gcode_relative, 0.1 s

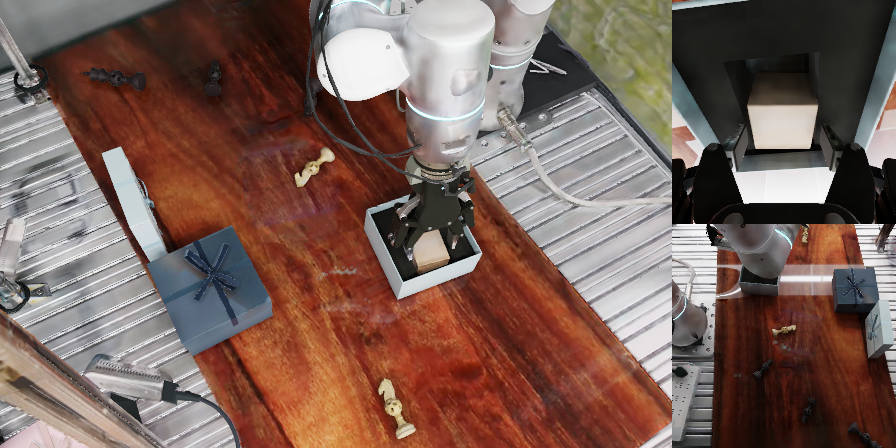R 274 244 67, 4 24 -97, -98 20 1, 67. Camera 637 550 1007, -23 -39 -89, -88 47 2

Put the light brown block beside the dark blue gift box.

G91 G1 X0.3 Y-0.3 Z-1.3 A0.0 B0.0 C0.0 S66.6
